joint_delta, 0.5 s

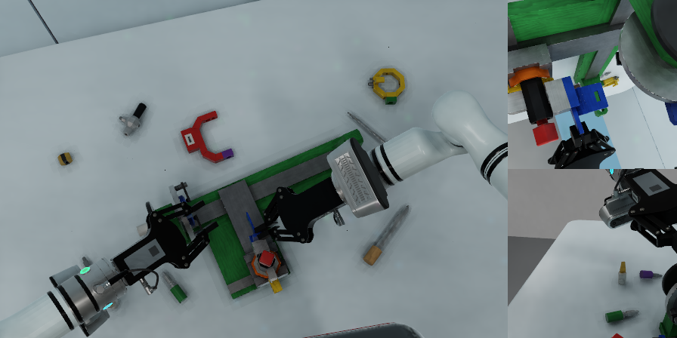R joints 34 106 -110 -43 -72 -75 66, 269 -8 129, -14 86 -48, 99 15 -2, 4. L joints -6 -90 128 69 -155 -53 -31, 299 74 193, 37 -90 -23, 91 29 30, 28. Camera 112 49 1063, 26 -7 -96, -26 -97 0

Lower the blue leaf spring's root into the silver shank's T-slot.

R507508500530503499479496 L500500500500500500500501
